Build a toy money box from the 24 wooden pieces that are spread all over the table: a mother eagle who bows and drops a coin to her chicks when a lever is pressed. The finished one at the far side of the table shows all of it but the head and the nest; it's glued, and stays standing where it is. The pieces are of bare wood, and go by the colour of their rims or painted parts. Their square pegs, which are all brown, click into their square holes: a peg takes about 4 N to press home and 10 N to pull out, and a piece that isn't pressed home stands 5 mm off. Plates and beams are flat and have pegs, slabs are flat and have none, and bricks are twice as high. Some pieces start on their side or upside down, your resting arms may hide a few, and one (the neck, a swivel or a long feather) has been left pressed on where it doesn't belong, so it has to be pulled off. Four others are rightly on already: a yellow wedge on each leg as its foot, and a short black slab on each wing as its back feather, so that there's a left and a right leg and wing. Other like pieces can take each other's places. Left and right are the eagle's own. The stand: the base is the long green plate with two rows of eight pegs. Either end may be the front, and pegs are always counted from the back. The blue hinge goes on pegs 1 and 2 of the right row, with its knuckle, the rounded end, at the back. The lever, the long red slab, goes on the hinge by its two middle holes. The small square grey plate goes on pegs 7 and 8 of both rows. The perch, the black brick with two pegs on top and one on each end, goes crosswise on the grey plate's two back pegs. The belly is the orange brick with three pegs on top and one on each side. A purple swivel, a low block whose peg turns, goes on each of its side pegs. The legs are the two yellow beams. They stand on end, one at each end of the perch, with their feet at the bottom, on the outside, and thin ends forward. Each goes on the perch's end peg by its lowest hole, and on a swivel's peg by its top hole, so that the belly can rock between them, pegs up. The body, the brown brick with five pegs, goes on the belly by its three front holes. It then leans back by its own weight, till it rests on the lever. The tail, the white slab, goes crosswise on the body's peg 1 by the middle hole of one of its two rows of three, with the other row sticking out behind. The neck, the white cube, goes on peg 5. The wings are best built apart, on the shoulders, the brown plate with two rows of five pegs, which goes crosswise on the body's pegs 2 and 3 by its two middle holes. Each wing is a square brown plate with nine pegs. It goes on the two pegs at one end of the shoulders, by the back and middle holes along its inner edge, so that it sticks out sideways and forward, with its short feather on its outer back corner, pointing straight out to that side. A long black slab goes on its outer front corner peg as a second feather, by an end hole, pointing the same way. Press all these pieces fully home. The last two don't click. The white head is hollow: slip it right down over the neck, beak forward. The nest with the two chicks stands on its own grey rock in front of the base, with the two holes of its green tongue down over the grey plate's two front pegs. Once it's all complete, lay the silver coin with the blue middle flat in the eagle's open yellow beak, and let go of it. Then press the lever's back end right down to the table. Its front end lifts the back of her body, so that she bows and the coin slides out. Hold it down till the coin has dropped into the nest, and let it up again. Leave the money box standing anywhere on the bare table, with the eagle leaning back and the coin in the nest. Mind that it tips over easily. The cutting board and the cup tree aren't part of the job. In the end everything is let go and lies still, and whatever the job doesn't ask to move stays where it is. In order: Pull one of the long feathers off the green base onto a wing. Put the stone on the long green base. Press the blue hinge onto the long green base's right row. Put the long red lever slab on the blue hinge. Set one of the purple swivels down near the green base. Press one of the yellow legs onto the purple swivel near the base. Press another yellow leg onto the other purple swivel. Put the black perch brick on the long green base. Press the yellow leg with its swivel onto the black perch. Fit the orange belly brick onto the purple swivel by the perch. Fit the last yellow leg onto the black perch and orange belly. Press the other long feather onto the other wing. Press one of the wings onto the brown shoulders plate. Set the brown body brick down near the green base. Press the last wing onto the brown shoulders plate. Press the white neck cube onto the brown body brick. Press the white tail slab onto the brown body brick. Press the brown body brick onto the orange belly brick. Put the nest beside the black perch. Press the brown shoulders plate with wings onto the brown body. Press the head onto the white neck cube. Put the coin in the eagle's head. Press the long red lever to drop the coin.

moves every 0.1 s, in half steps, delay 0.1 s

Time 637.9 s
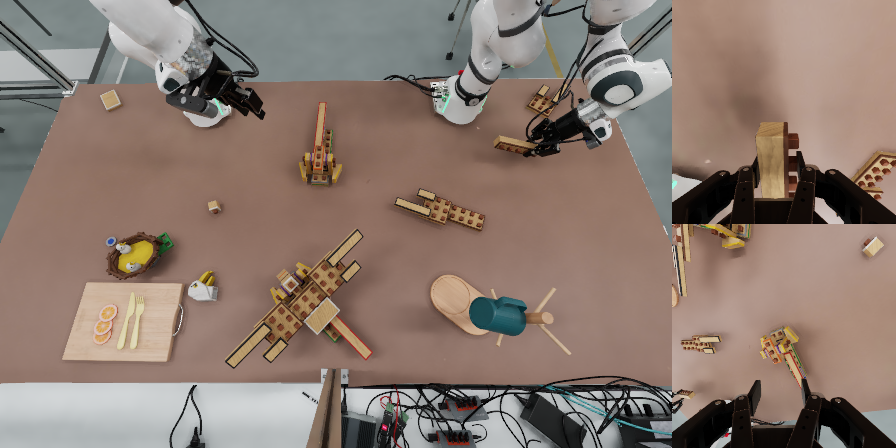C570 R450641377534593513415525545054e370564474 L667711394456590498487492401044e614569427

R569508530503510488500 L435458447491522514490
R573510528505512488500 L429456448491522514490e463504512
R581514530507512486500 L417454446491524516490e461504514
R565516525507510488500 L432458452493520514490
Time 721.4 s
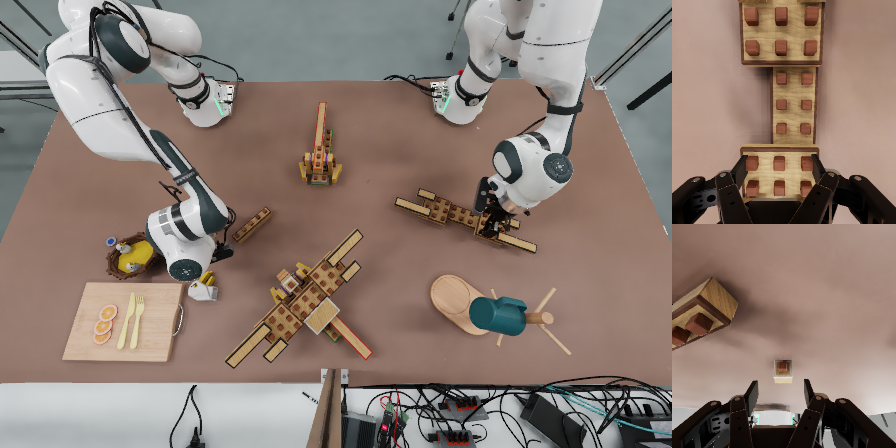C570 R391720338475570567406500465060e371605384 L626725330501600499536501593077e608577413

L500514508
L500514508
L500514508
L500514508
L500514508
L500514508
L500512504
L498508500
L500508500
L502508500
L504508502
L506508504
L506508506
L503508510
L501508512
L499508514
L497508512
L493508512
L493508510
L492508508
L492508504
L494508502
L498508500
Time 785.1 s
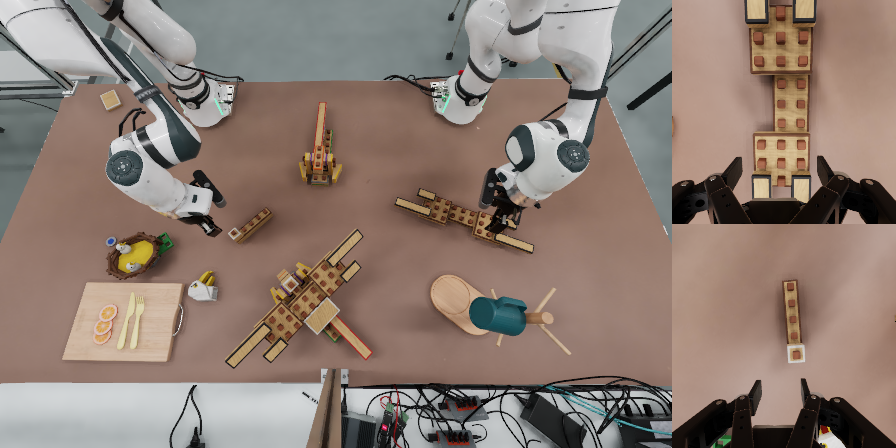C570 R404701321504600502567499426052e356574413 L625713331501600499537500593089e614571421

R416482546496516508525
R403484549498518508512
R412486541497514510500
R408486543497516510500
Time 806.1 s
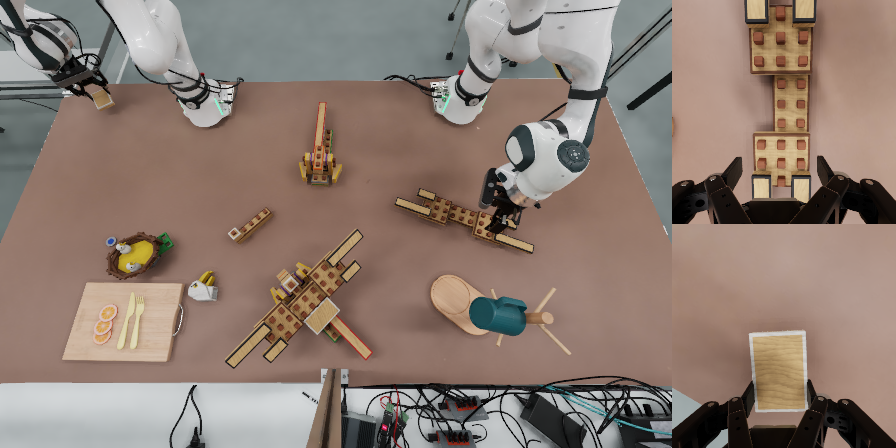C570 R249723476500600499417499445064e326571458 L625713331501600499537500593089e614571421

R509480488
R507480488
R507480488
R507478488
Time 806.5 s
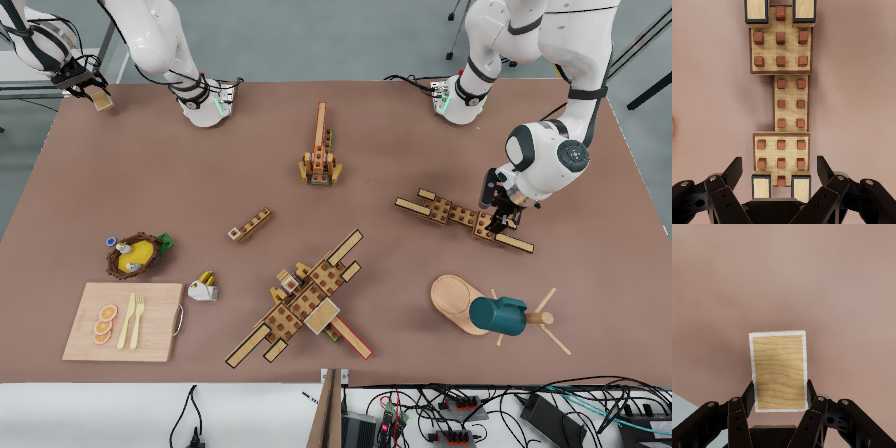C570 R251722473500600500417500445064e328570457 L625713331501600499537500593089e614571421

R504480494
R502482498
R502484502
R500486504
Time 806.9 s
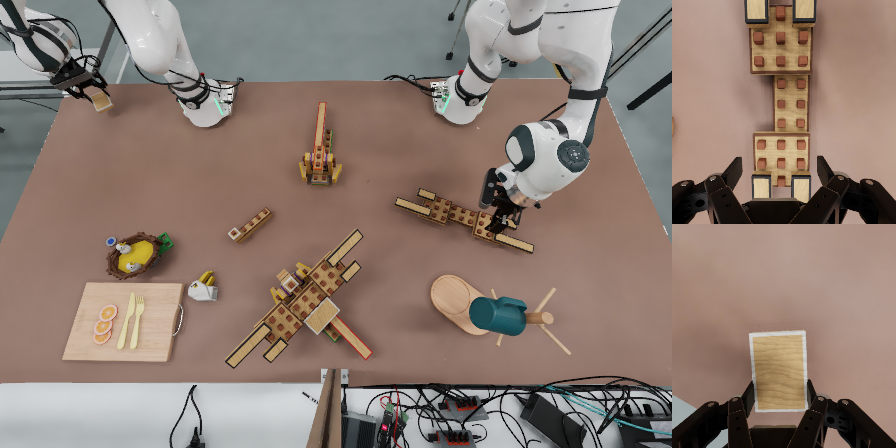C570 R251721471500600499417500445064e330569457 L625713331501600499537500593089e614571421

R500486504
R500488504
R500490502
R500494500
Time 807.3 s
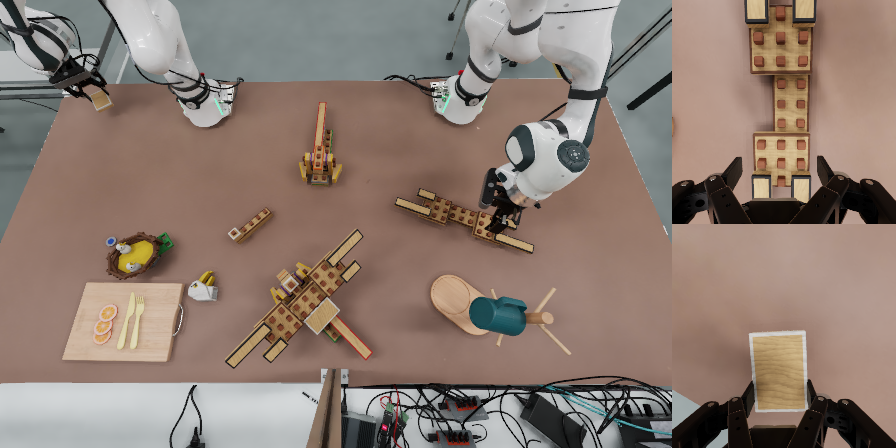C570 R252720472500600500417500445064e330569457 L625713331501600499537500593089e614571421

hold
hold
R500504500
R498504502
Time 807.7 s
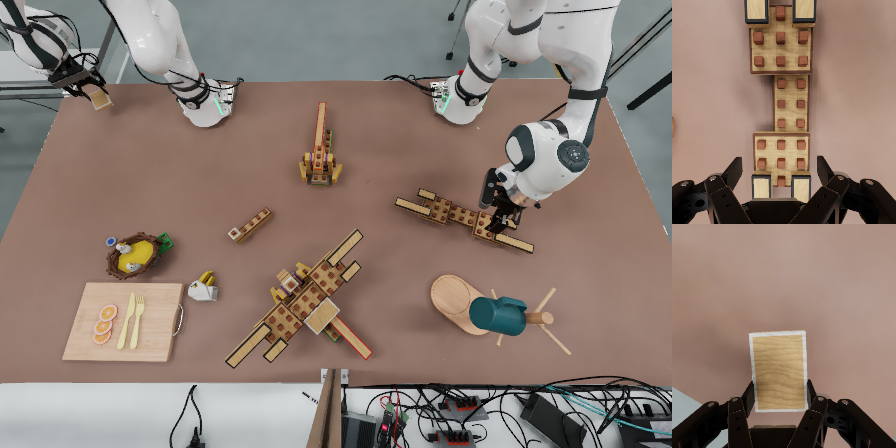C570 R252719472500600500417500444064e332568457 L625713331501600499537500593089e614571421

R498504502
R498502502
R498502502
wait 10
R509496474500498500490
R519488447
R530480421500496500490
R530478427
R538472422
R546468422
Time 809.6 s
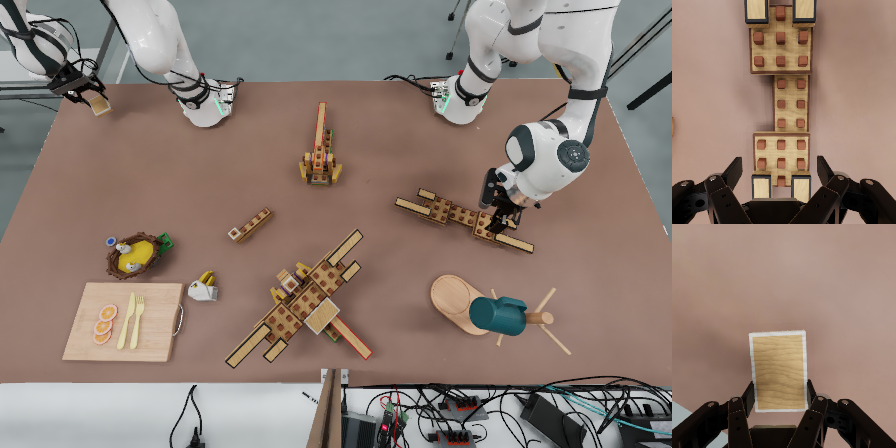C570 R253719464501600501418501443064e333568455 L625713331501600499537500593089e614571421

R552466417
R546468432
R548470428498498502490
R550470426
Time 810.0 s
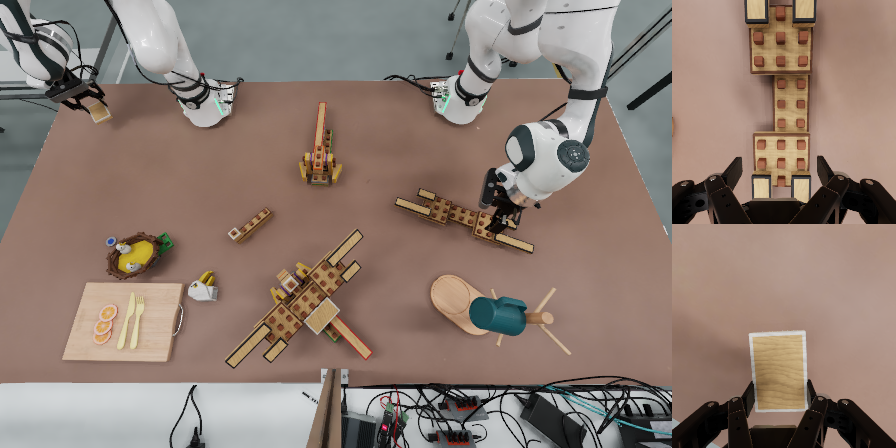C570 R258717452500600501418501443064e339566453 L625713331501600499537500593089e614571421

R554470419
R547474434
R552474433
R554474433500498500490
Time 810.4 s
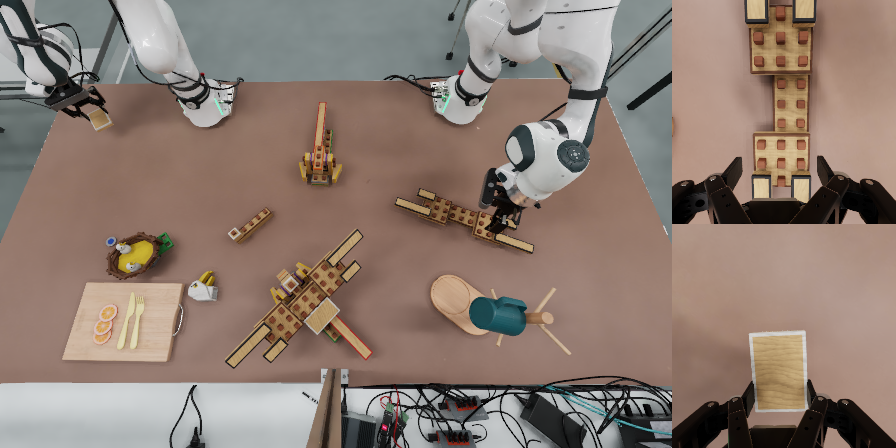C570 R264715441500600500419500442064e344564452 L625713331501600499537500593089e614571421

R560474425
R551476441
R553474439
R557474437500498500490
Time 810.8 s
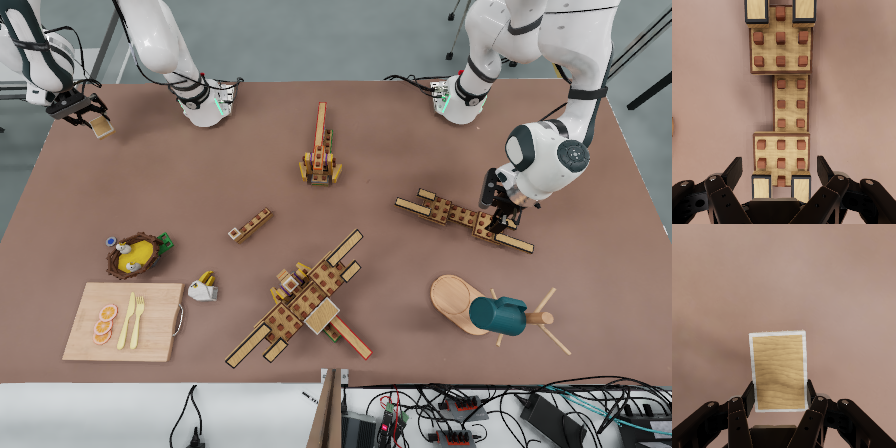C570 R269714432500600500419501441064e348563451 L625713331501600499537500593089e614571421

R564474429
R553478443
R557478441
R561478439
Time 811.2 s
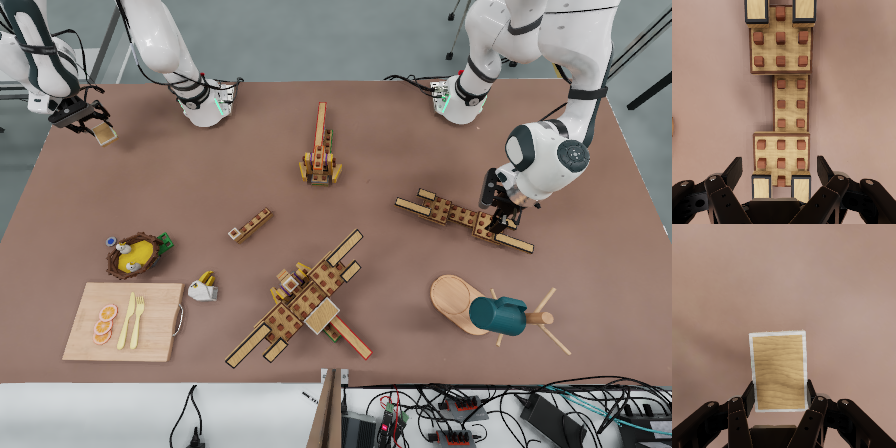C570 R277712422500600501420501439064e354563450 L625713331501600499537500593089e614571421

R570478430498500500490
R559480441
R563478439
R567480437
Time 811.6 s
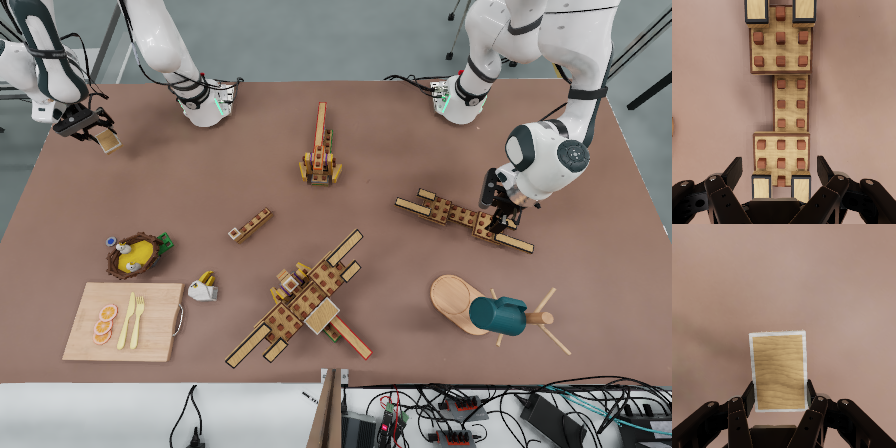C570 R284711413500600502422502438064e358562450 L625713331501600499537500593089e614571421

R574480432
R563480443
R567482445496502500490
R569482443
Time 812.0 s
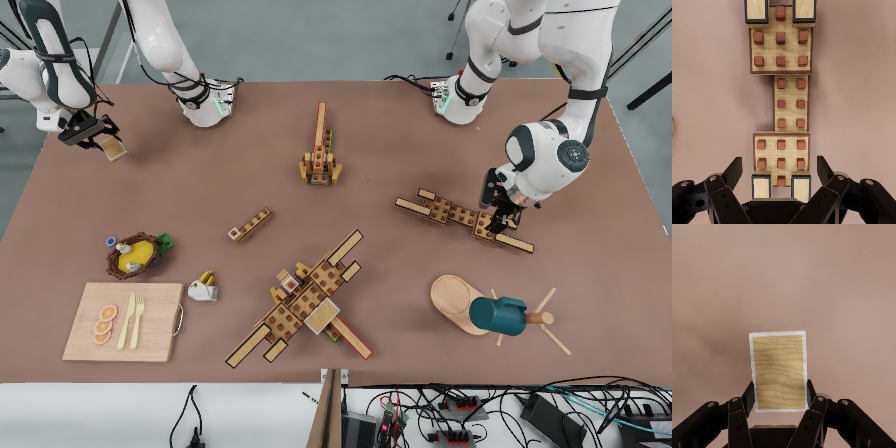C570 R292710404500600502422501438064e362562450 L625713331501600499537500593089e614571421

R577482438e545500520
R567482449496502500490e539500522
R571482450
R573484450
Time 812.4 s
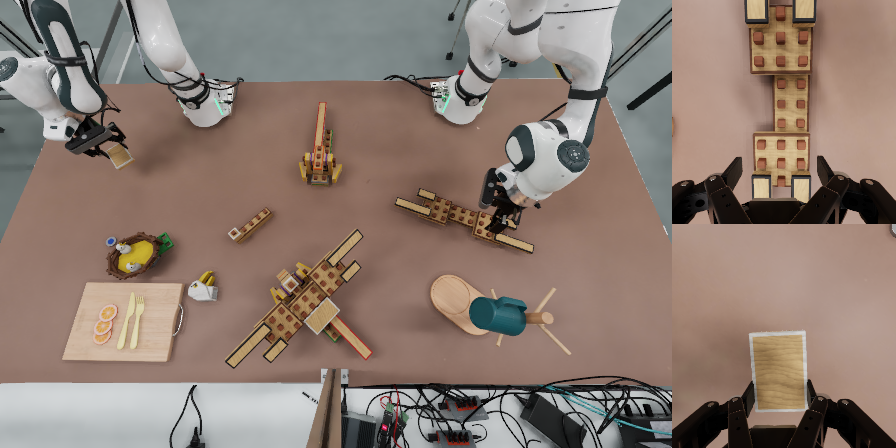C570 R300710396500600502422501437064e364562450 L625713331501600499537500593089e614571421

R579484446496502500490
R566484455
R572486456
R576486456496502498490
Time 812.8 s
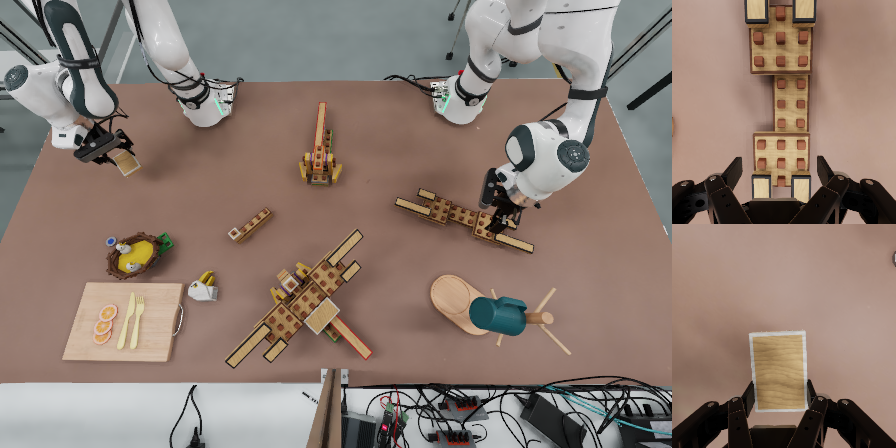C570 R309710388499600502423501436064e367562450 L625713331501600499537500593089e614571421

R585486450
R570486462
R574486460
R578486458498502498490
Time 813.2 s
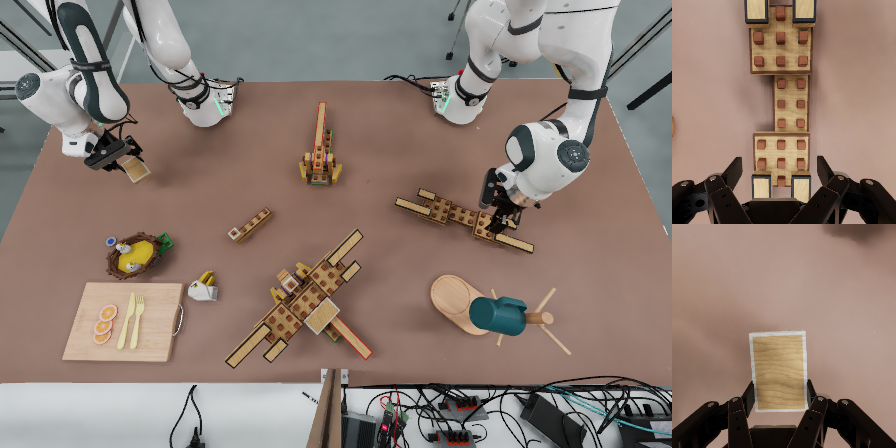C570 R319710382499600501423501436064e369562450 L625713331501600499537500593089e614571421

R587486452
R572486460
R574484456496500498490
R578484454
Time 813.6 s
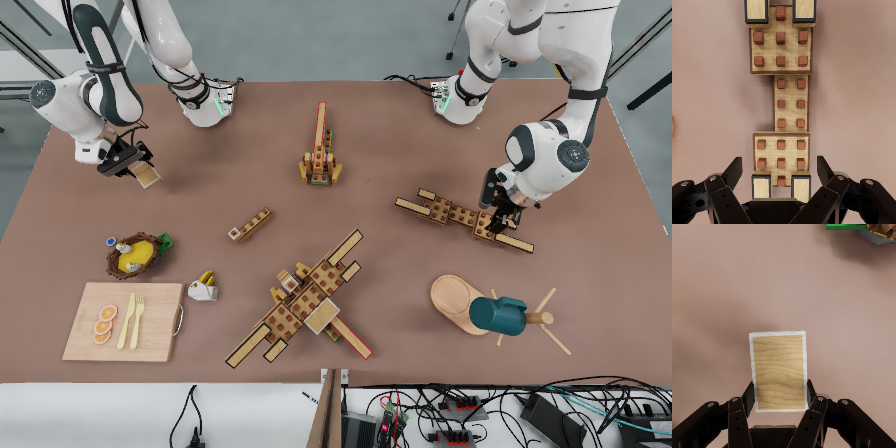C570 R329710376499600502424500435064e371562449 L625713331501600499537500593089e614571421

R589484449
R574486456
R578488456
R582490456498502496490
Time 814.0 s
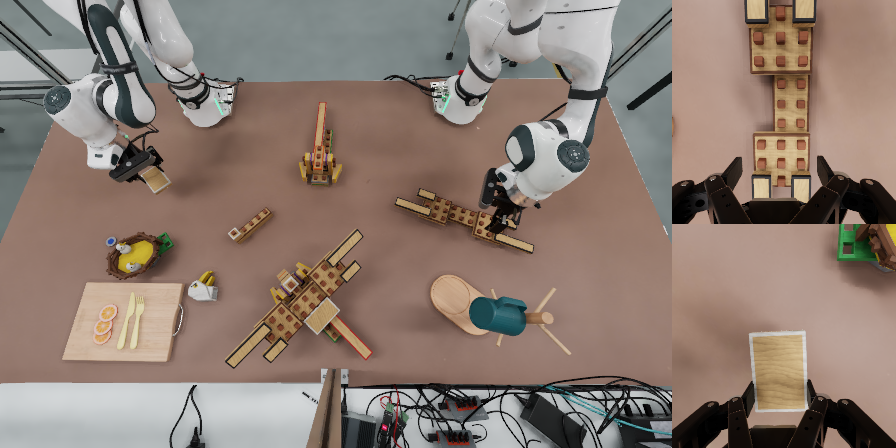C570 R339710371498600501425499434064e372563449 L625713331501600499537500593089e614571421

R595492453
R580494458
R586496458500502494490
R592500459500502492490
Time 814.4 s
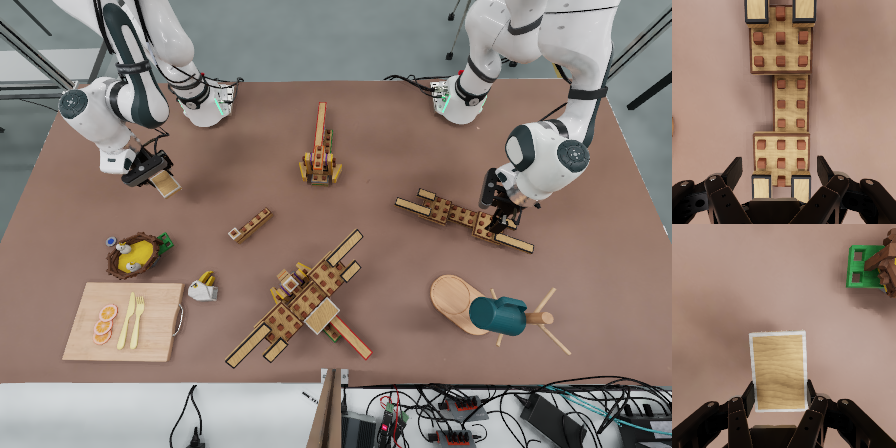C570 R349709367496600500425497434064e374563449 L625713331501600499537500593089e614571421

R604502455500502492490
R590504461501500490490
R594506463503500490490
R596506463503500490490
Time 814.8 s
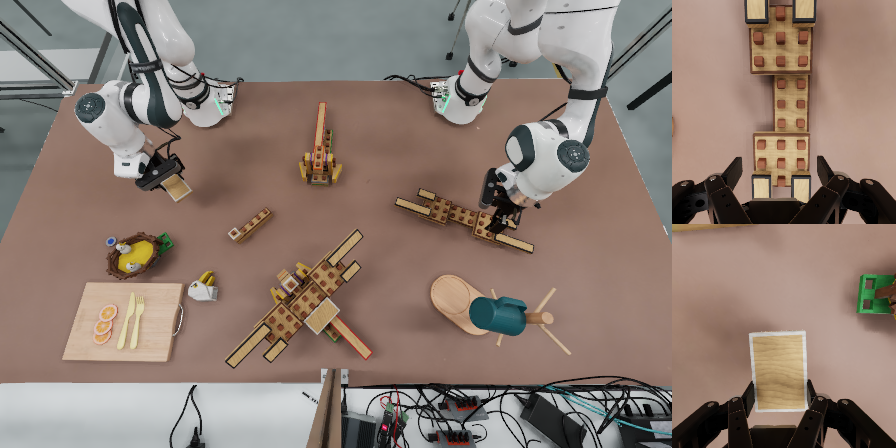C570 R360709363496600499426497433064e375563449 L625713331501600499537500593089e614571421

R606508459502502492490
R590506467502500492490
R592506467502500492490
R594506469502500494490
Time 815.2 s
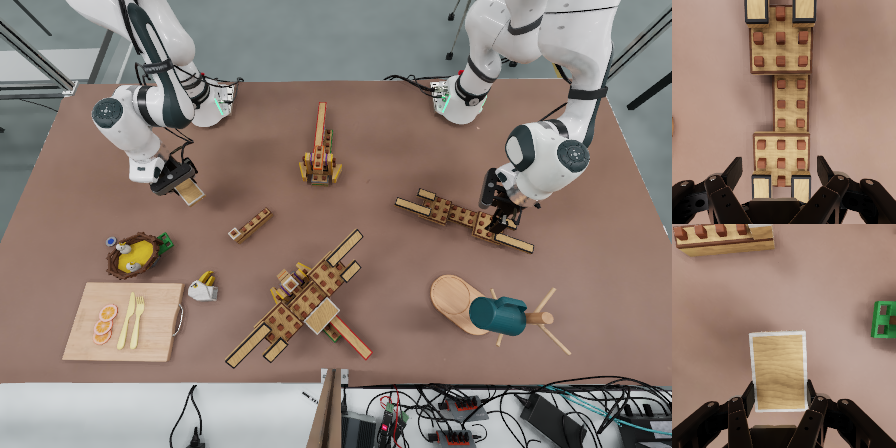C570 R371709359497600499426497433064e375563446 L625713331501600499537500593089e614571421

R604506467502500494490
R592506471502498494490
R596504473502498492490
R598504473504498492490
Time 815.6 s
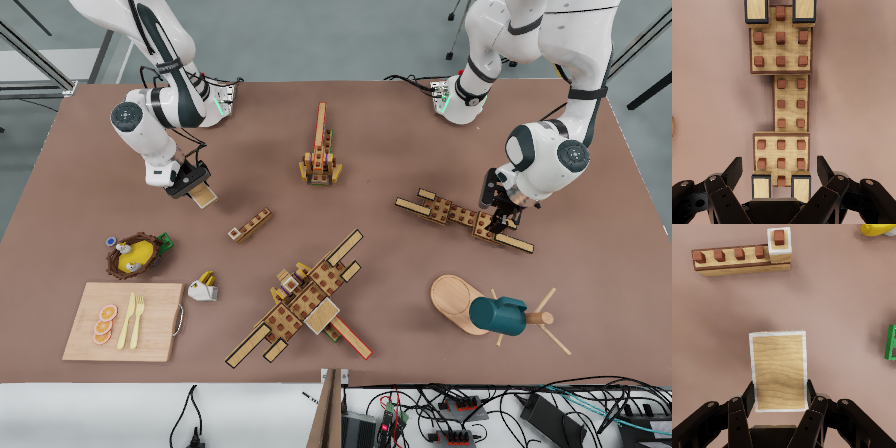C570 R381709357497600499426497432064e375564443 L625713331501600499537500593089e614571421

R610504472504500494490
R593504477504500494490
R599506477504500492490
R601506479504500492490
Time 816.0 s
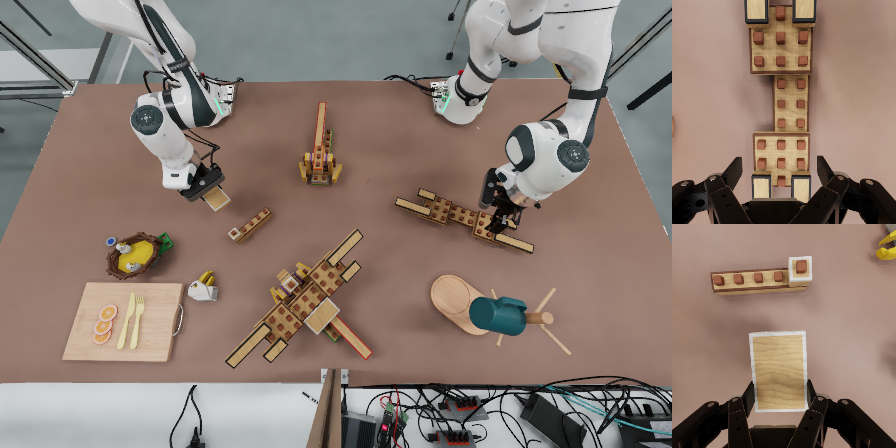C570 R392710354496600499427496432064e373564439 L625713331501600499537500593089e614571421

R611506480504500492490
R595504483504500492490
R599504483506498492490
R601506483506498492490
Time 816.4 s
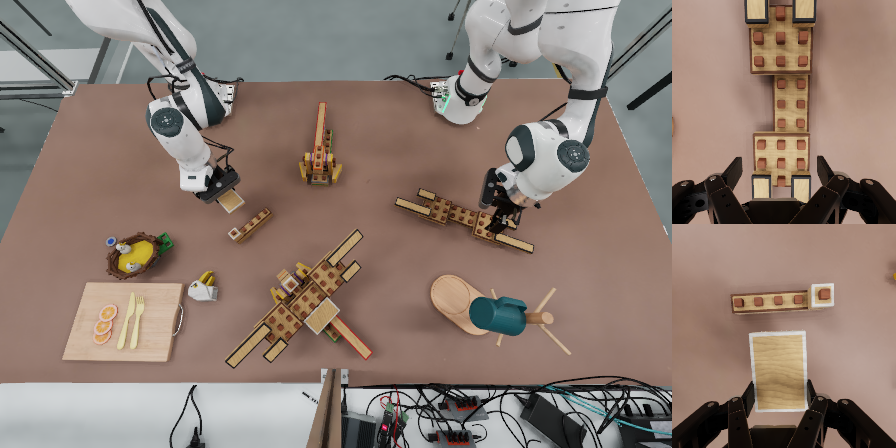C570 R404710353497600498428496431064e370565434 L625713331501600499537500593089e614571421

R613506484504500494490e490524431
R595506485504500494490e495522442
R591512489506500494490
R581514488506500496490
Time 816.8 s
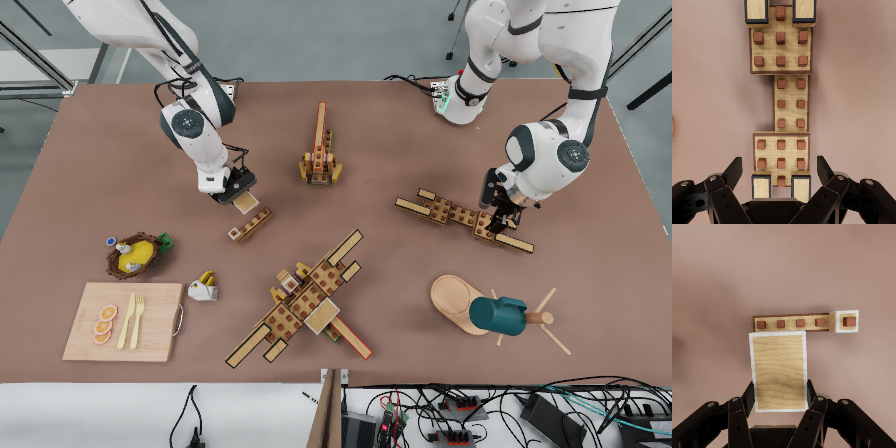C570 R418711352498600498429497430064e370568427 L625713331501600499537500593089e614571421

R577516486504500496490
R573516488504500496490
R561514489504502494490
R549518489506502496490
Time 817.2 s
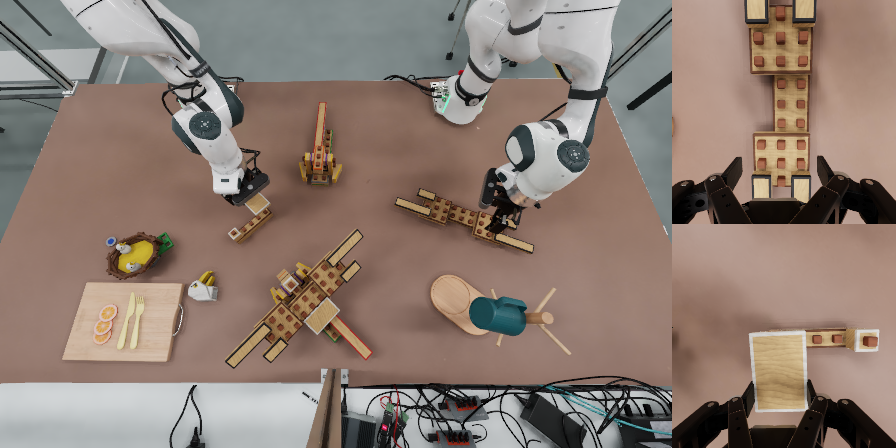C570 R426712352498600498429497429064e370570422 L625713331501600499537500593089e614571421

R539518488504502496490
R535518488
R535518490
R534518492
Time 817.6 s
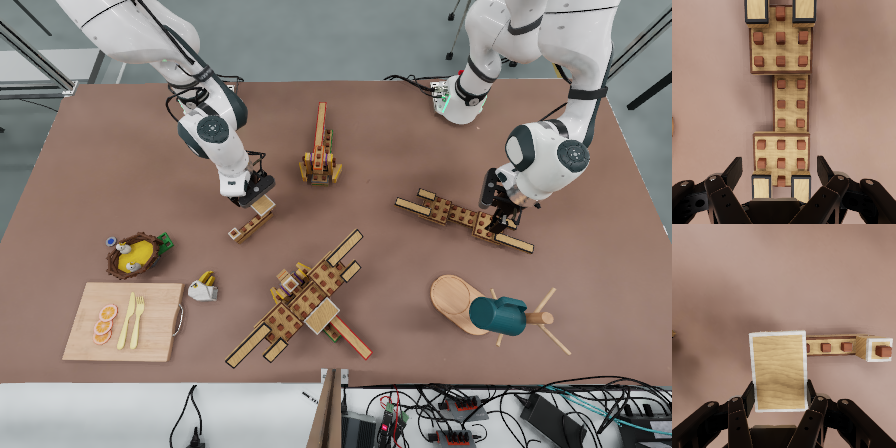C570 R430715351498600499429498430064e370572418 L625713331501600499537500593089e614571421

R535518490
R535518490
R531512490
R527508489
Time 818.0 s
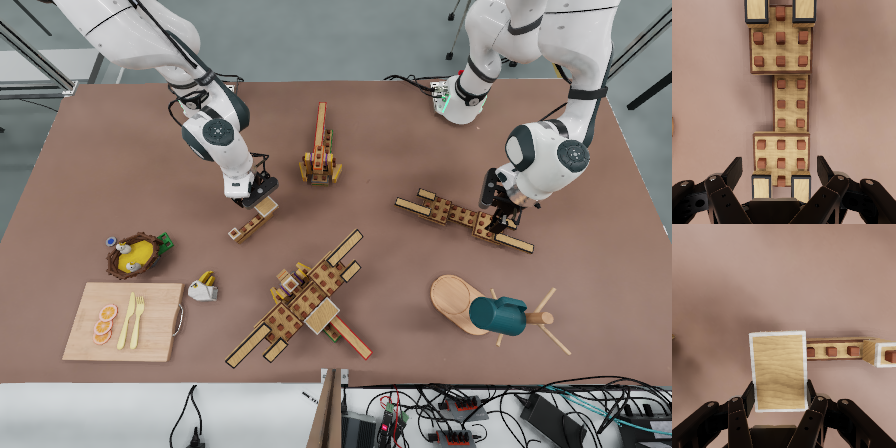C570 R431717352498600499429498430064e371573415 L625713331501600499537500593089e614571421

R523504489
R521502489
R521502489
R518504491
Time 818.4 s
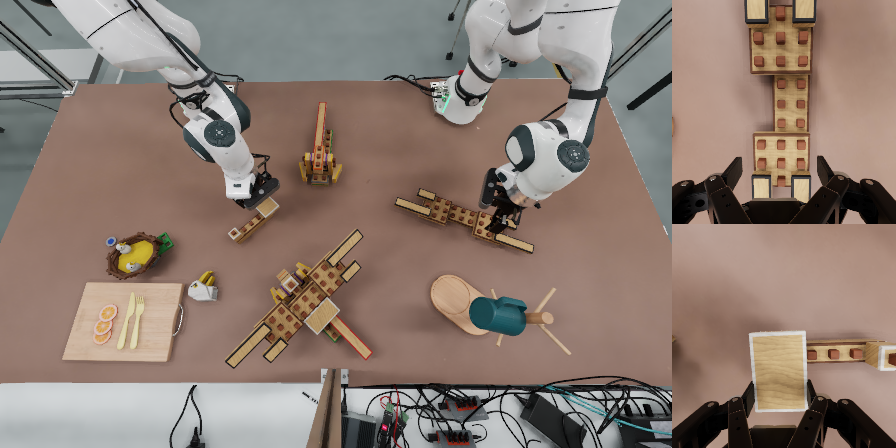C570 R433717351498600500429499430064e371574414 L625713331501600499537500593089e614571421

R514504495
R508504498
hold
hold
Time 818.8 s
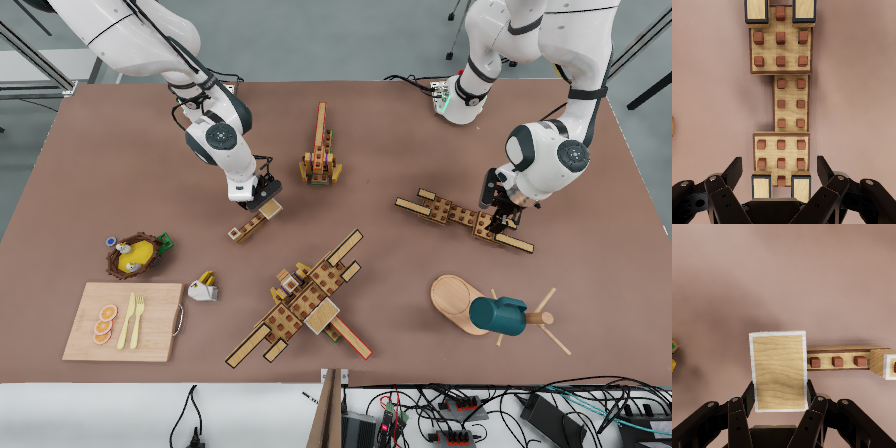C570 R435718350500600500429500430064e371575412 L625713331501600499537500593089e614571421

R496496502
R496496502
R496496502
R496496502
R496496502
R496496500
R496496500
R496496500
R496496500
R496496500
R496496500
R496496500
R496496500
R496496500
R498496500
hold
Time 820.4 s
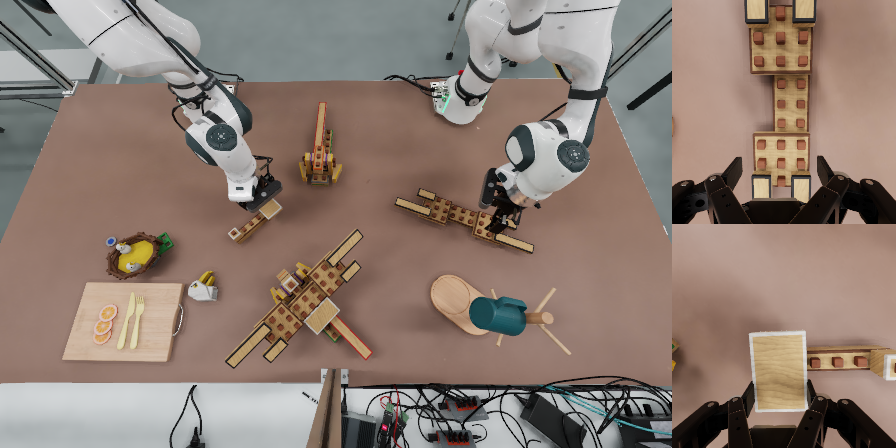C570 R435718350500600500429500430064e370575412 L625713331501600499537500593089e614571421

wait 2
R500502504
R500502504
R500506504
R498510506
R498516506
R500520504
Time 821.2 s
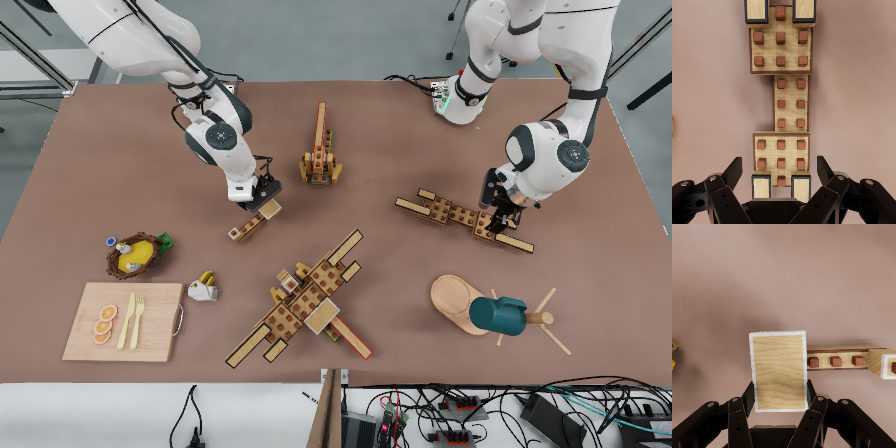C570 R435718350499600500429500430064e371575412 L625713331501600499537500593089e614571421

R500524502
R504524502
R506522502
R508520502
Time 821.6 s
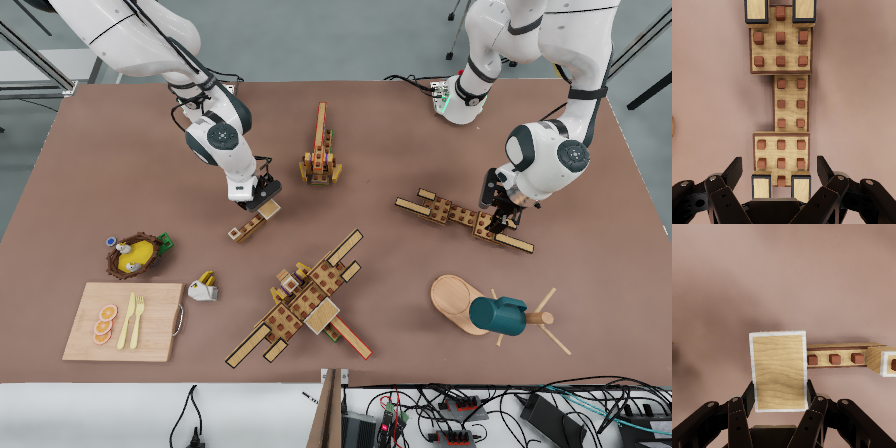C570 R433719350498600500429498430064e371575412 L625713331501600499537500593089e614571421

R510520501
R510518501
R510518501
R510516501
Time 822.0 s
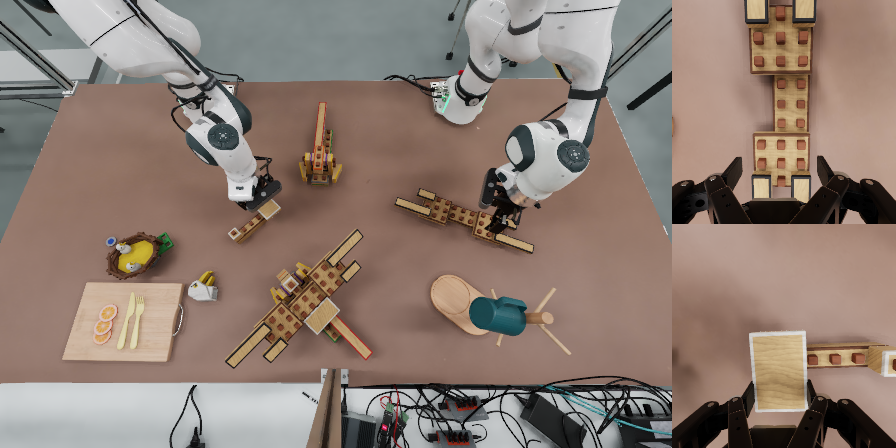C570 R433720350498600499429498430064e371575412 L625713331501600499537500593089e614571421

R508512500
R506506498
R504500496
R502494494
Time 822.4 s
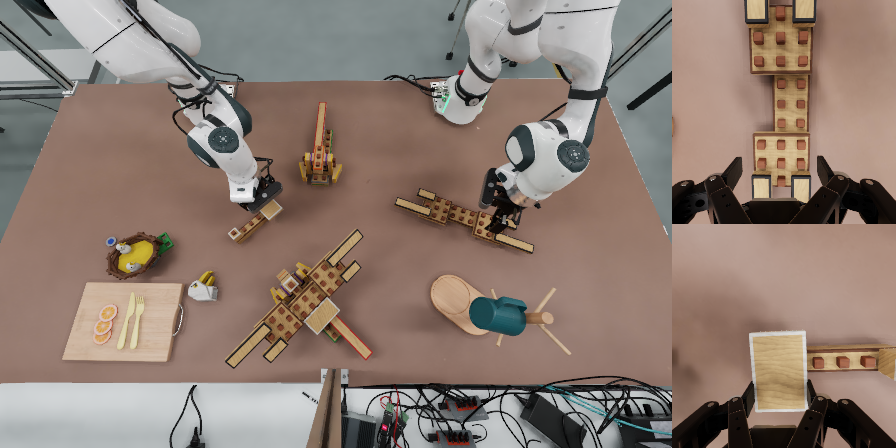C570 R434722351500600501429500430064e371577410 L625713331501600499537500593089e614571421

R500494494
R500494494
R500494494
R500496496
hold
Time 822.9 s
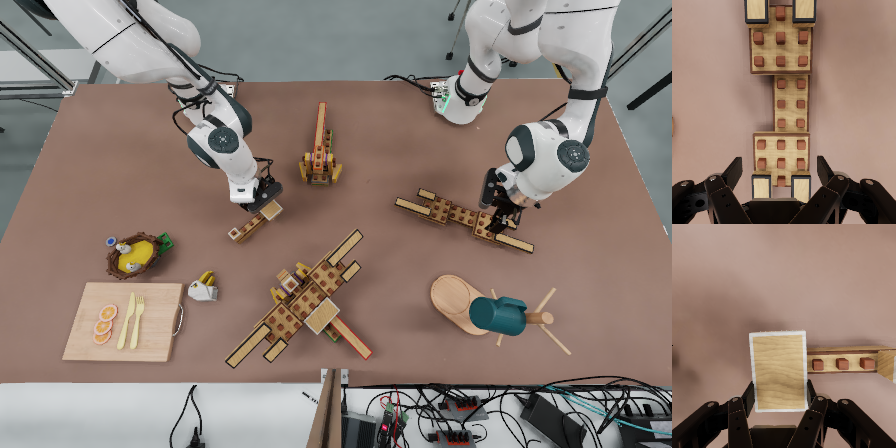C570 R435722350500600500428500430064e371577410 L625713331501600499537500593089e614571421

hold
R498498504
R498498504
R496498504
R496498502
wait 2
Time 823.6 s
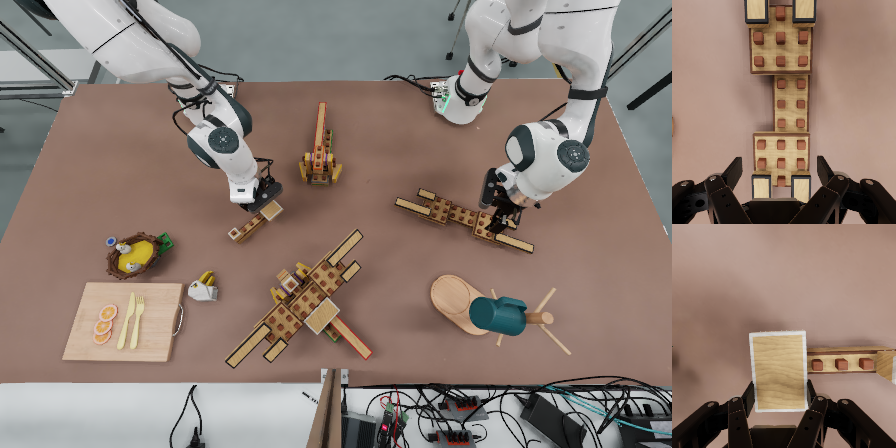C570 R435722350500600500428500430064e371577410 L625713331501600499537500593089e614571421

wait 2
R500500500
R500502500500502500490
R500504502
R500506502
R500506502
R500506502
R500506502
R500506502
R500506500
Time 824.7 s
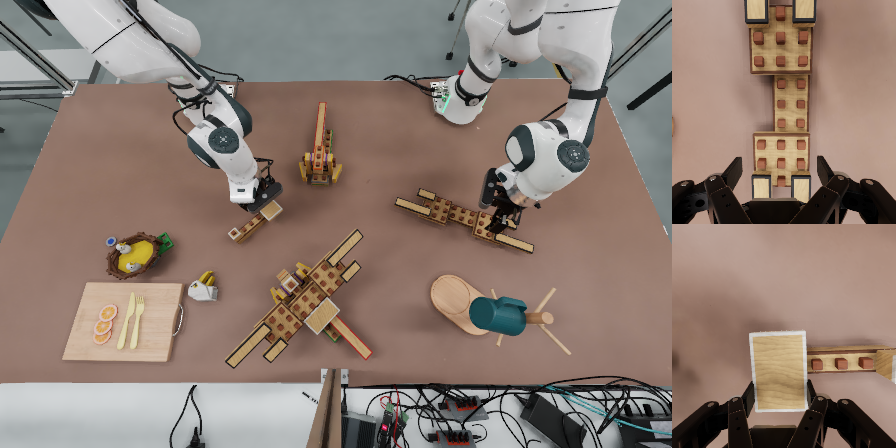C570 R435722350500600500428500431064e371577410 L625713331501600499537500593089e614571421

R500506500
R498506500
R500506500
R502504500
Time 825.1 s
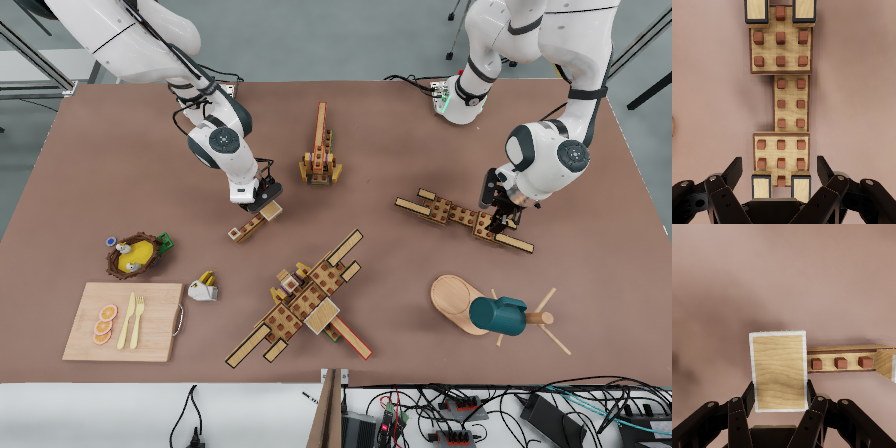C570 R434722350499600500428500431064e371577410 L625713331501600499537500593089e614571421

R502504502
R504502502
R502502500
hold
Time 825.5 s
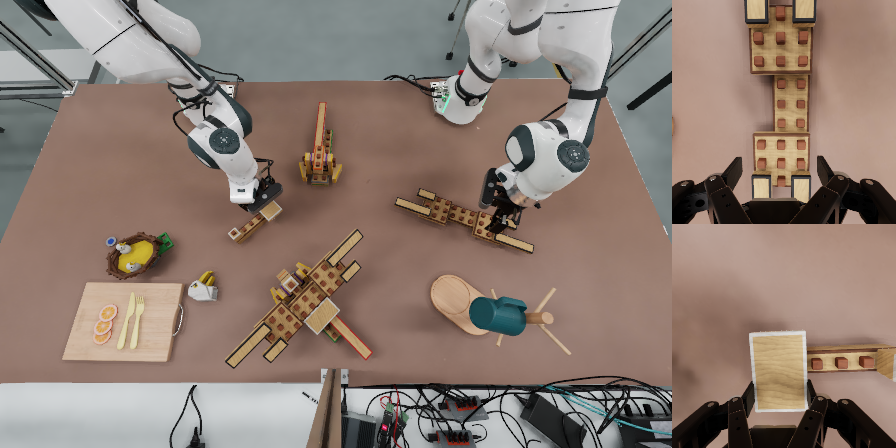C570 R434722351499600500428500431064e371577409 L625713331501600499537500593089e614571421

hold
R502496498
R504490498
R504492498
R504496498
R504498498
R504500498
hold
hold
hold
hold
R502494498
R502490496
R502494498
R502496498
R502498498
R502500498
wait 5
R500502498
R500504498
R500506498
R500508500
R500508500
